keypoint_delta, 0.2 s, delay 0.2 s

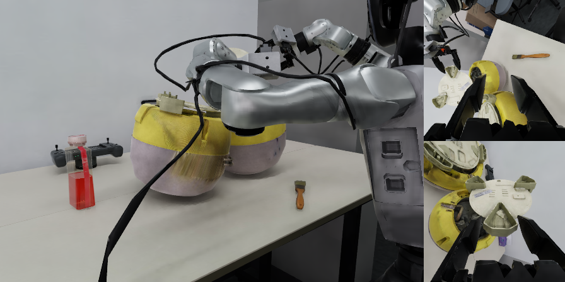R 135 -6 996, -85 45 26, -24 -79 57, 60. L 98 65 749, 59 48 64, -1 81 -59, 42. Camera 319, 0 21 98, 100 0 0

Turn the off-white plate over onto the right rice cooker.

R536543546476452458508557443 L558554551462555429528568429
